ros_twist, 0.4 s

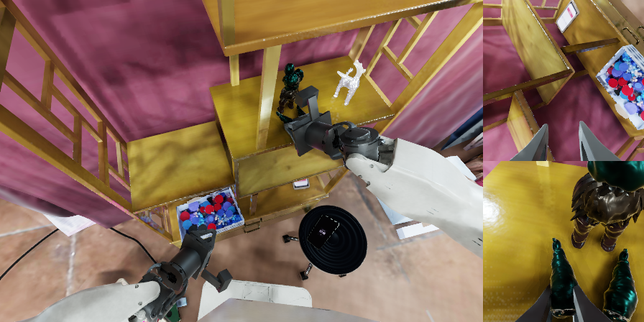R 531 -19 625, 64 51 -57, 62 -78 0, 16. L 265 159 473, 68 -35 -64, -57 30 -77, 27. Base. Head 6 62. Camera 155 65 1119, 47 5 -88, 10 -99 0

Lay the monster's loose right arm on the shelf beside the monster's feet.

right_twist: {linear: {x: 0.000, y: 0.006, z: 0.000}, angular: {x: 0.01, y: -0.01, z: 0.00}}
right_gripper: {position: 0.012}
left_twist: {linear: {x: 0.000, y: 0.000, z: 0.000}, angular: {x: 0.00, y: 0.00, z: 0.00}}
left_gripper: {position: 0.028}
cmd_vel: {linear: {x: 0.000, y: 0.000}, angular: {z: 0.000}}
head: {pan: 0.00, tilt: 0.00}
